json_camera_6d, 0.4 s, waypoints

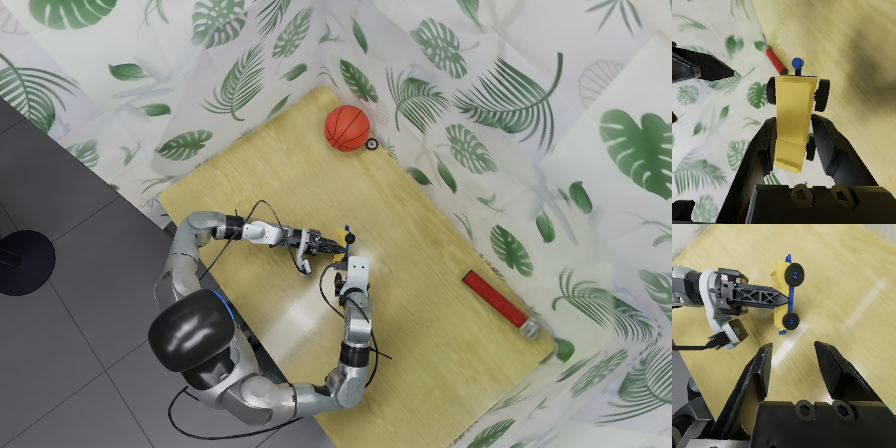R 30 126 1254, -10 -36 93, 98 10 15, 44. L 14 63 1322, 96 22 18, -14 -18 97, 34. Camera 1370, 0 -29 -96
{"right": {"position": [0.030, 0.126, 1.254], "rotation": [0.144, -0.926, -0.348, 0.984, 0.098, 0.147], "gripper": 0.044}, "left": {"position": [0.014, 0.063, 1.322], "rotation": [-0.246, 0.958, 0.145, -0.138, -0.183, 0.973], "gripper": 0.034}}

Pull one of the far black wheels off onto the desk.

{"right": {"position": [0.026, 0.119, 1.259], "rotation": [0.134, -0.927, -0.351, 0.985, 0.086, 0.151], "gripper": 0.043}, "left": {"position": [0.012, 0.066, 1.311], "rotation": [-0.224, 0.931, 0.289, 0.099, -0.273, 0.957], "gripper": 0.000}}
